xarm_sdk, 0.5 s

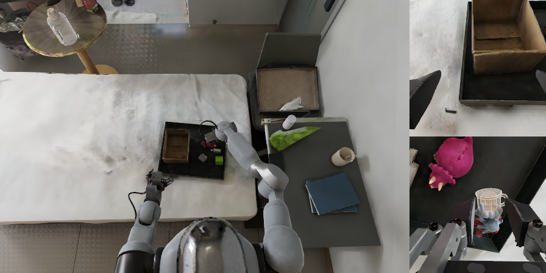R 673 -76 60, 36 10 -93, 87 33 37, 34. L 431 220 159, 83 -9 -56, -12 -99 0, 98. Camera 41 17 1451, 41 -2 -91, -3 -100 1
right.set_servo_cartesian([672.7, -75.5, 59.8, 158.3, 1.6, 110.1])
right.set_gripper_position(290)
left.set_servo_cartesian([431.5, 220.4, 159.1, -179.8, -56.3, -6.8])
left.set_gripper_position(850)

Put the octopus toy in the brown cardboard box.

right.set_servo_cartesian([647.4, 1.1, 102.6, 156.9, -5.7, 104.2])
right.set_gripper_position(234)
